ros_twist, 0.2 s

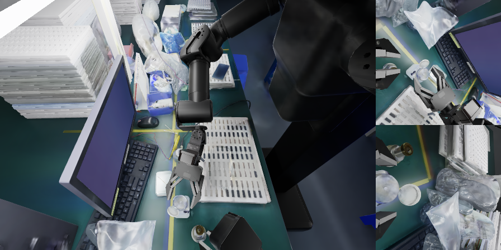R 356 277 103, 30 81 -50, 94 -35 0, 69. L 290 401 249, 45 -46 -77, -71 -70 0, 18. Camera 334 431 681, -1 -62 -78, -100 3 -1

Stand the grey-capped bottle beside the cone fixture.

right_twist: {linear: {x: -0.001, y: -0.005, z: 0.002}, angular: {x: 0.01, y: -0.02, z: -0.01}}
right_gripper: {position: 0.070}
left_twist: {linear: {x: 0.000, y: 0.000, z: 0.000}, angular: {x: 0.00, y: 0.00, z: 0.00}}
left_gripper: {position: 0.018}
